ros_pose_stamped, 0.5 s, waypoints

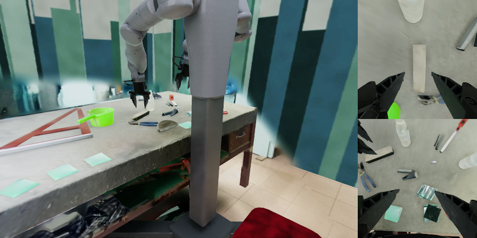R 319 -188 177, 26 0 -97, 0 -100 0, 81. L 486 26 65, 0 0 -100, -92 -40 0, 62. Camera -546 720 384, 67 -67 -31, -71 -71 0
right_pose: {position: {x: 0.3190, y: -0.1883, z: 0.1771}, orientation: {x: 0.991, y: -0.002, z: 0.131, w: 0.000}}
right_gripper: {position: 0.0814}
left_pose: {position: {x: 0.4861, y: 0.0258, z: 0.0651}, orientation: {x: 0.837, y: -0.547, z: 0.001, w: 0.000}}
left_gripper: {position: 0.0624}

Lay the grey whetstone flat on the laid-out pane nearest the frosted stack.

right_gripper: {position: 0.0826}
left_pose: {position: {x: 0.4836, y: 0.0266, z: 0.0502}, orientation: {x: 0.838, y: -0.546, z: 0.001, w: 0.000}}
left_gripper: {position: 0.0620}
